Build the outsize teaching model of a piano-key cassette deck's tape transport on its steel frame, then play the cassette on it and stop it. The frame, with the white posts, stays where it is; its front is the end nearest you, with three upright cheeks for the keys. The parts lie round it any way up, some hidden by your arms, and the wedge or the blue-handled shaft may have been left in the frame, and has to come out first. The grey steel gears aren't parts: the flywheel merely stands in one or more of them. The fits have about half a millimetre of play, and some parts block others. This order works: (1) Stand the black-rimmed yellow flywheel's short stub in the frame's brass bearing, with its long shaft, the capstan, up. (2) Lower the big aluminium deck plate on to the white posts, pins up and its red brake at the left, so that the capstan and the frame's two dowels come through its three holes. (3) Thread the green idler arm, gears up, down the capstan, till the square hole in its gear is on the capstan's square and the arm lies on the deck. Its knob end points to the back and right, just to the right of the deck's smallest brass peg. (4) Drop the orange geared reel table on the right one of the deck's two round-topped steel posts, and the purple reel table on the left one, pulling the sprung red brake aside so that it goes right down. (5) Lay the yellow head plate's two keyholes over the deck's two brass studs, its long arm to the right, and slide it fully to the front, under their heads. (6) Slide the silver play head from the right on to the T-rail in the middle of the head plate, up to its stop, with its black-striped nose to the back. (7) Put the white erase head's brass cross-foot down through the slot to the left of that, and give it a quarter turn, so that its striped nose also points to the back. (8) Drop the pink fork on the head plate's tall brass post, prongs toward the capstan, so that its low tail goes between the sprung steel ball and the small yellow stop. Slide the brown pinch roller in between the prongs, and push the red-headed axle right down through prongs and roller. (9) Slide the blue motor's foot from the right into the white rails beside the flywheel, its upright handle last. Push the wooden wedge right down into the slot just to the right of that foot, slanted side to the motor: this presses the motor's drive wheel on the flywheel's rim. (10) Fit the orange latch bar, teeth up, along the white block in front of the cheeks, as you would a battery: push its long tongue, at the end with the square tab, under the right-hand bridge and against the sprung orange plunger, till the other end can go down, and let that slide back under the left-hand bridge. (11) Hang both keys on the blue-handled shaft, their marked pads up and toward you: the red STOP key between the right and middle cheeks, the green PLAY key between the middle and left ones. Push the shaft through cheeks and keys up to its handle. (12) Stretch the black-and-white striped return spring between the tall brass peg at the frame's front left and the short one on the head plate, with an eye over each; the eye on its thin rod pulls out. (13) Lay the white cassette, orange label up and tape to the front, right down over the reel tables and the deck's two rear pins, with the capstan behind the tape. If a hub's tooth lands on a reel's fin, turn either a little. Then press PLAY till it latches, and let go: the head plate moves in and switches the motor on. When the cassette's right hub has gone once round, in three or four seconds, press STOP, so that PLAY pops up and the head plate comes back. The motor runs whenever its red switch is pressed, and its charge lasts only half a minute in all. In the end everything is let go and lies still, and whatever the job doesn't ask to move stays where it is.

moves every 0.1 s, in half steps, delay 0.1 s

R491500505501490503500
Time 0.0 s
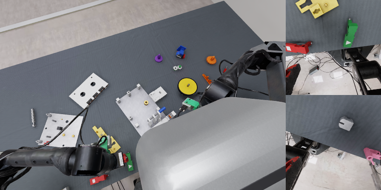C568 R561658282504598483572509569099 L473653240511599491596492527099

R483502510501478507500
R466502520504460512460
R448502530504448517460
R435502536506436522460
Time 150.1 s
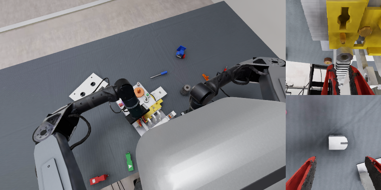C568 R561677287509597477407500464059 L501673283532587462579498561015

L491514511505496504490
L492512508
L494508504
L496508505
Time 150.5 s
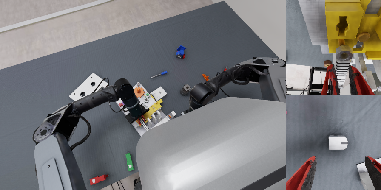C568 R561677287509597477407500464059 L500673284531588463579498561016

L496506505
L494506504
L494506504
L499500497
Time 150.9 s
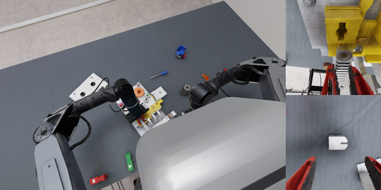C568 R561677287509597477407500464059 L500674285530588464579498562015

hold
L502496494
L506492490498502499490
L507480488494504498490
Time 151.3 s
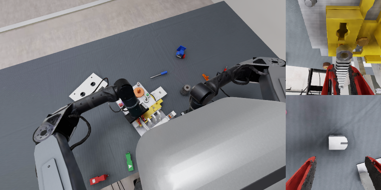C568 R561677287509597477407500464059 L500674285530588465578498563015

L507468488491506496490
L506474492493506497490
L505486498498506499490
L507492499
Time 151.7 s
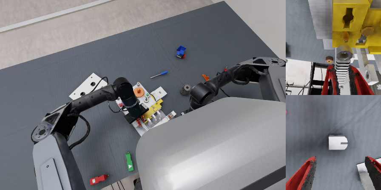C568 R561677287509597477407500464059 L500671283531587460579500562015

L510492498
L508494497
L508494497
L505494498
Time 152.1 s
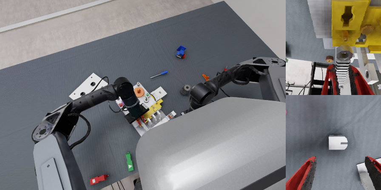C568 R561677287509597477407500464059 L500671282530586460579500561015

L502496501
hold
hold
hold
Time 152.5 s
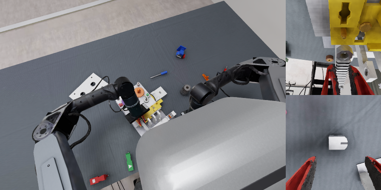C568 R561677287509597477407500464059 L500671282530586460580500560015

L502500501
L502502501500502500490
L501504498
L500508500
L500508500
L500510500502500501490
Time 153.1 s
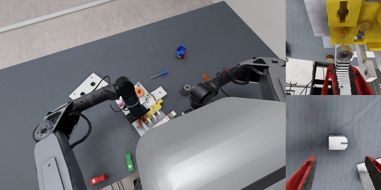C568 R561677287509597477407500464059 L501671282530586459581500559015

L500512500
L499514502
L496512505
L494508508
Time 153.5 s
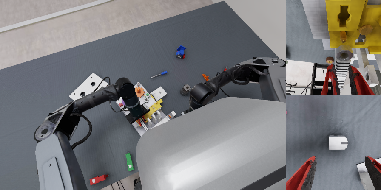C568 R561677287509597477407500464059 L501672283530586460581500559015

L492506510501500503490
L492504508
L496508505
L498510504
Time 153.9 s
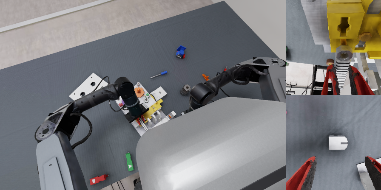C568 R561677287509597477407500464059 L499673284529587460581500559015

L498508504
L500506500
L500504500
L500504500
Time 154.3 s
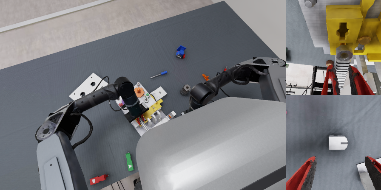C568 R561677287509597477407500464059 L499674284529587460581500559015

L500504500
L498504499
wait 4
L504496495
L508492490
L508480492498500499490
L505472493496502498490
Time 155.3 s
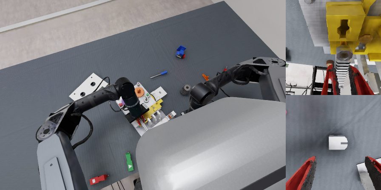C568 R561677287509597477407500464059 L500674283529587460581501559015

L503476497
L503488497
L503496497
L503496497
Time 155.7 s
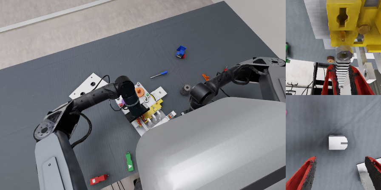C568 R561677287509597477407500464059 L500671283529587459581501558015

L503496497
L503496497
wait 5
L500502500498500499490
L502502496
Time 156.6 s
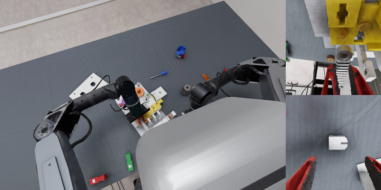C568 R561677287509597477407500464059 L500670283529586458581501558015

L501506498
L500508500
L500510500
L501510498
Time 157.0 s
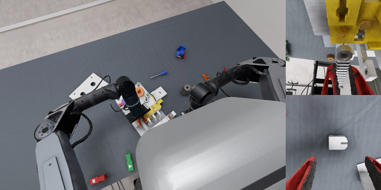C568 R561677287509597477407500464059 L501670282529586458581501558015

L497512501
L497516503
L493512506
L492508508502500501490
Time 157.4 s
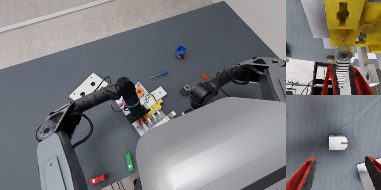C568 R561677287509597477407500464059 L501672282529586457581501558015

L492506510
L491504511504500502490
L492508508
L493510506
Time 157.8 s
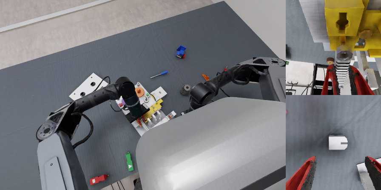C568 R561677287509597477407500464059 L500673283529586458581501558015

L494508504
L495506502
L497504501
L497504501
L497504501
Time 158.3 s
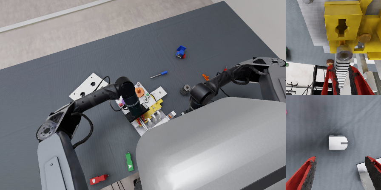C568 R561677287509597477407500464059 L500674284529587459581501558015

hold
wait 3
L502486496
L506474492498500499490
L506474492
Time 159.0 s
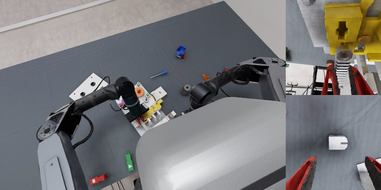C568 R561677287509597477407500464059 L500673284529587459581501558015

L505482493496500498490
L502492494
hold
hold
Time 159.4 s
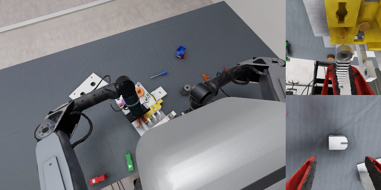C568 R561677287509597477407500464059 L501670283529586458582501558015

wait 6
L500502500
hold
L500506500
L500508500502500501490
L500508500
L500510500
L500512500
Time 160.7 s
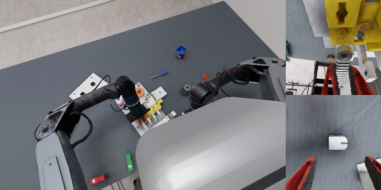C568 R561677287509597477407500464059 L501671283529586458582501558015

L499516502
L496512505
L494508508501500503490
L494504508
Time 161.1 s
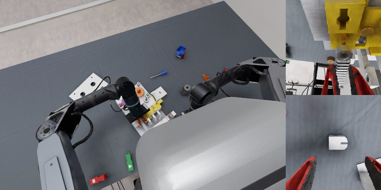C568 R561677287509597477407500464059 L500673283529586458581501558015

L494504508
L497506507502500501490
L500510506
L501508503
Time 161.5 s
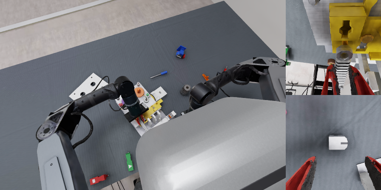C568 R561677287509597477407500464059 L499673284528586458581502559015

L502504501
L503504499
L504504500
L504504500
L503502499
hold
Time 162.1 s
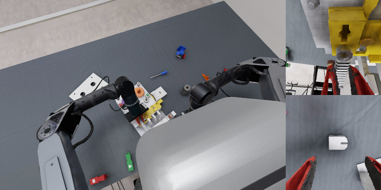C568 R561677287509597477407500464059 L499674284528587458581502559015

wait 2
L503492497507498503490
L507484494515496506490
L508478492518496508490
L506476492518494508490
L503484493515496506490
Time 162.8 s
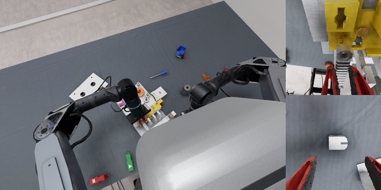C568 R561677287509597477407500464059 L501672283525591467580500560015

L500492496511498505490
L496498498505496504490
L496498500
L495498502
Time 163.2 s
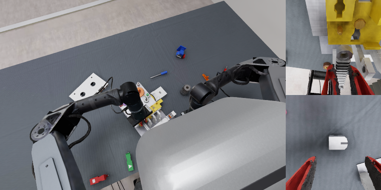C568 R561677287509597477407500464059 L502670282523594473579498561015

L495498502
L495498502
L496498500
hold
hold
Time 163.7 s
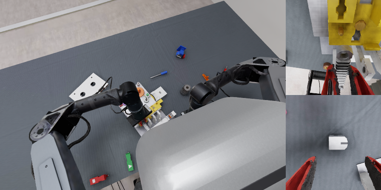C568 R561677287509597477407500464059 L501670282523594474578499562015

hold
hold
L501500498
L500500496
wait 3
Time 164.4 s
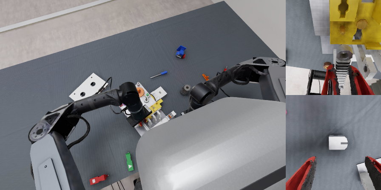C568 R561677287509597477407500464059 L501670282523594474578499562015

hold
L501504498
L501508498499500502490
L501510498
L501510498
L503508499
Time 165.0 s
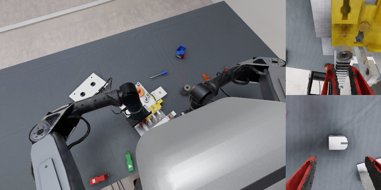C568 R561677287509597477407500464059 L501671282522594474578499562015

L503508499502502501490
L502510501
L499514502
L496510505
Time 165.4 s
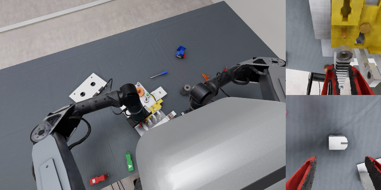C568 R561677287509597477407500464059 L501672282522594474578499562015

L494506508
L491504511
L490504513503500503490
L490506513
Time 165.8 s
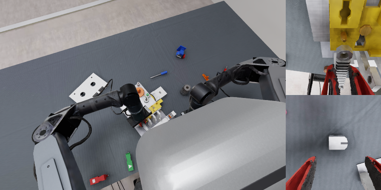C568 R561677287509597477407500464059 L501673282522594473579499562015

L490510513
L493508512
L493506512
L493504512
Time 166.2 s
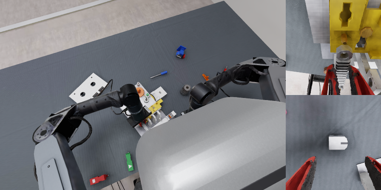C568 R561677287509597477407500464059 L501674282522594473579499562015

L493504512
L493504512
L494502508
L495502507
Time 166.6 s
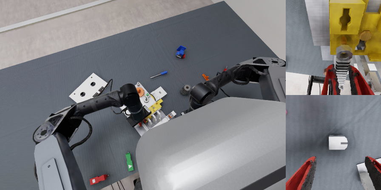C568 R561677287509597477407500464059 L500674283521594474579499562015

L498500506
L498500504
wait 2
L499504502
L499506502499500497490
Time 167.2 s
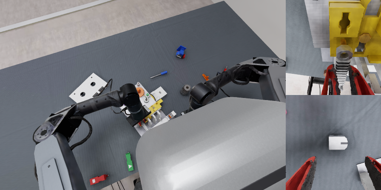C568 R561677287509597477407500464059 L500675283521595475579499562015

L503506499
L504504495
L505502493
L506502492
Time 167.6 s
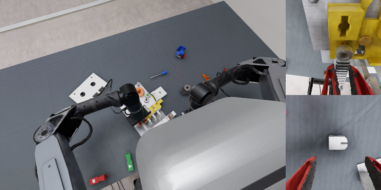C568 R561677287509597477407500464059 L500675284521594474579499561015

L505504493
L502508496
L501514498
L500520500
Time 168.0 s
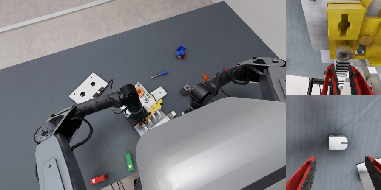C568 R561677287509597477407500464059 L500676283521594475579499561015

L501514498
L501506498
hold
hold
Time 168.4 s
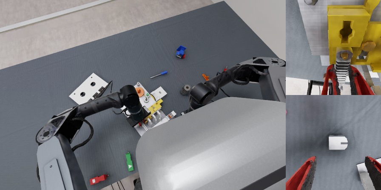C568 R561677287509597477407500464059 L500678283521594474579499561015

hold
L501502498498498499514
L501502498498498499508
L501500498498498499505
L508496486
L506496490
